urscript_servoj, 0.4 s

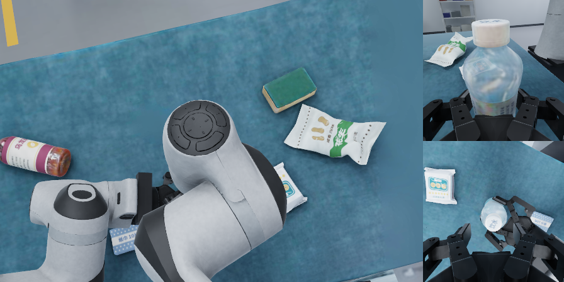R joints -8 -32 44 -154 28 126 130, 309 -32 216, 0 0 -100, -33 94 0, 60. L joints 59 53 -64 -150 -43 149 101, 309 -36 77, -26 -90 -34, -96 28 0, 51. Camera 140 8 1010, 31 -10 -95, -31 -95 0
servoj([-0.1465, -0.5642, 0.7706, -2.6831, 0.4800, 2.1937, 2.2633]) # right
rq_move(76) # right
servoj([1.0288, 0.9291, -1.1241, -2.6244, -0.7565, 2.6086, 1.7658]) # left
rq_move(103) # left

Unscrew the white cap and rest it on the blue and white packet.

servoj([-0.1560, -0.5425, 0.7873, -2.6912, 0.4803, 2.2257, 2.2657]) # right
servoj([1.0316, 0.9279, -1.1249, -2.6288, -0.7597, 2.6057, 1.7694]) # left
rq_move(220) # left
